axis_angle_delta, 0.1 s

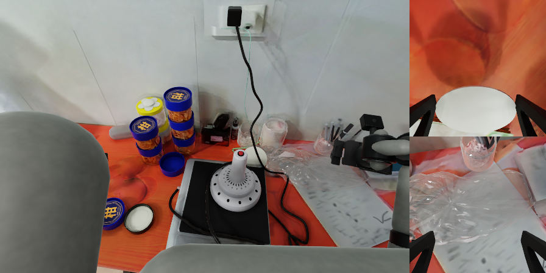R 450 -353 161, 56 -16 -81, -26 -97 1, 89. L 418 501 50, -12 5 -99, -91 -41 9, 83. Base. Camera 67 57 644, 70 3 -72, 3 -100 -2

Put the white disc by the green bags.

right position: 0.0 0.0 0.0
left position: 0.6 1.0 -0.6; rotation: 0.74 -0.37 -0.57 4.2; gripper: 7.8
base: 0.0 0.0 0.0
